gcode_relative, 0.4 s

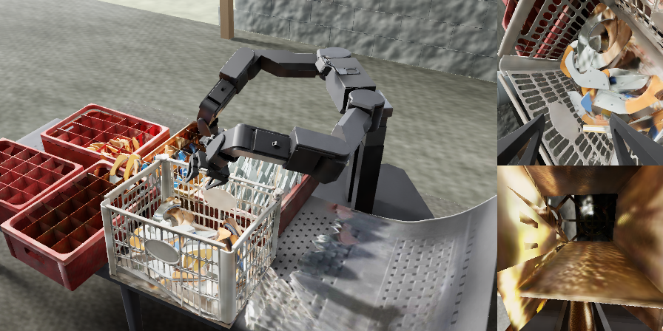R 491 -97 85, -23 -2 -97, 55 82 -14, 18. L 569 446 331, 57 -10 -81, -81 -19 -55, 70. Camera 540 1632 1198, -8 -82 -56, -99 10 0

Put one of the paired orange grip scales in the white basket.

T1 G91 G1 X-0.7 Y-2.2 Z1.1 A-1.6 B1.2 C0.5 S18.4
T2 G91 G1 X-1.8 Y-2.0 Z17.5 A-1.7 B0.2 C0.9 S70.4
